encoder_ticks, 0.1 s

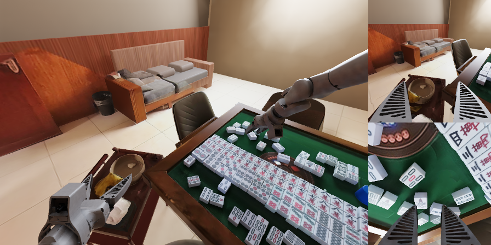R joints 67 -33 -167 -74 -38 16 -1, 700 -367 45, 51 4 -86, -6 100 1, 56. L joints 128 -4 -9 -163 -4 17 -6, 343 269 141, 93 2 -37, 2 -100 -2, 119. Base. Camera 49 25 583, 81 0 -59, 0 -100 0
2807,1672,149,1201,1621,2233,2037,56,3500,2001,1950,193,2000,2240,1983,119,0,0,2048

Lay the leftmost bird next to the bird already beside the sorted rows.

2763,1639,233,1265,1558,2286,2040,58,3500,2001,1950,193,2000,2240,1983,118,0,0,2048
